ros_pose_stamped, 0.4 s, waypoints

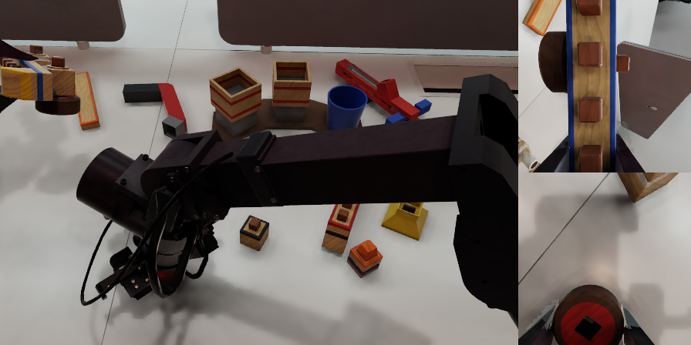R 228 154 18, 26 21 -94, 64 -77 1, 51. L 414 334 190, 70 -54 -47, 49 -12 87, 31. Camera -74 40 533, 68 -2 -74, 0 -100 2
right_pose: {position: {x: 0.2282, y: 0.1536, z: 0.0180}, orientation: {x: -0.928, y: -0.335, z: -0.157, w: 0.054}}
right_gripper: {position: 0.0515}
left_pose: {position: {x: 0.4141, y: 0.3340, z: 0.1897}, orientation: {x: 0.727, y: 0.454, z: 0.180, w: 0.483}}
left_gripper: {position: 0.0313}

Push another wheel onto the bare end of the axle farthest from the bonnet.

right_pose: {position: {x: 0.2293, y: 0.1390, z: 0.0544}, orientation: {x: -0.931, y: -0.328, z: -0.153, w: 0.054}}
right_gripper: {position: 0.0105}
left_pose: {position: {x: 0.4140, y: 0.3340, z: 0.1897}, orientation: {x: 0.727, y: 0.454, z: 0.180, w: 0.482}}
left_gripper: {position: 0.0000}
